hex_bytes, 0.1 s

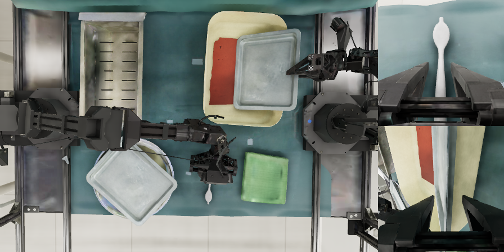R 306 759 151, -78 62 4, 62 78 -4, 37. L 62 844 -210, -7 58 -81, -100 0 8, 26. Camera 859, -1 100 -2, 100 1 0

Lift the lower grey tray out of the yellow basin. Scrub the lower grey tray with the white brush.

800800800800800800FFF8008008007F681380FFFF
